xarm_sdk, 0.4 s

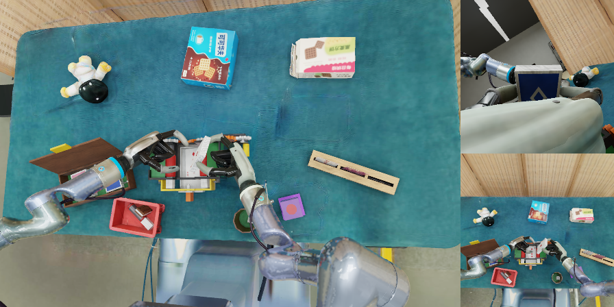R 413 -47 183, 25 94 25, 84 -8 -53, 56, tips -8 92 124, -19 144 141, -25 92 89, -46 87 89, -60 89 72. L 411 25 162, -12 -99 6, 86 -13 -49, 66, tips 30 87 124, 47 149 135, 43 85 81, 56 87 66, 71 88 55. Camera 342 -253 906, 10 19 -98, 1 -98 -19
right.set_servo_cartesian([413.3, -47.4, 182.6, -64.9, -54.0, -35.8])
right.set_gripper_position(467)
right.move_thumb(-7.7, 91.7, 124.0)
right.move_index(-19.3, 144.2, 140.7)
right.move_middle(-25.0, 91.5, 89.2)
right.move_ring(-45.8, 87.1, 88.7)
right.move_little(-59.6, 88.8, 71.6)
left.set_servo_cartesian([410.9, 25.0, 162.0, -83.2, 60.6, 179.1])
left.set_gripper_position(552)
left.move_thumb(30.4, 87.3, 124.3)
left.move_index(47.2, 149.3, 135.0)
left.move_middle(43.3, 85.2, 81.3)
left.move_ring(55.8, 87.1, 66.1)
left.move_little(71.4, 87.6, 55.4)

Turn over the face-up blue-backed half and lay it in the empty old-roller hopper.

right.set_servo_cartesian([412.5, -47.0, 179.5, -68.3, -66.0, -24.0])
right.set_gripper_position(335)
right.move_thumb(-7.8, 91.5, 124.4)
right.move_middle(-25.0, 91.5, 89.1)
left.set_servo_cartesian([424.4, 71.6, 179.7, -105.7, 63.5, 158.8])
left.set_gripper_position(483)
left.move_thumb(30.3, 87.4, 124.1)
left.move_index(47.7, 145.6, 135.1)
